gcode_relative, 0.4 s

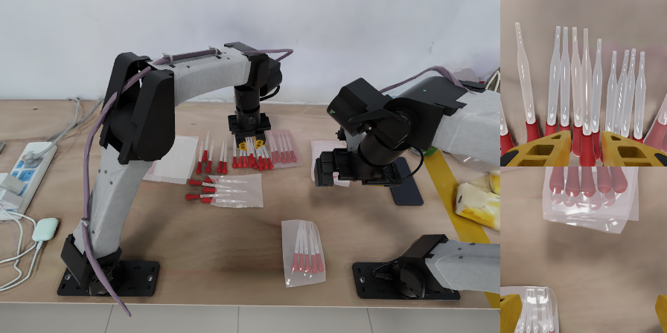R 181 -198 115, 17 -1 -99, 0 -100 1, 93. L 337 14 40, -10 -3 -99, 15 -99 1, 20. Camera -79 1 562, 55 2 -83, 1 -100 -2

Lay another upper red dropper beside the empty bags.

T1 G91 G1 X0.0 Y0.0 Z0.0 A0.0 B0.0 C0.0 S94.0
T2 G91 G1 X-0.8 Y-2.0 Z-10.5 A0.2 B0.3 C0.0 S20.8
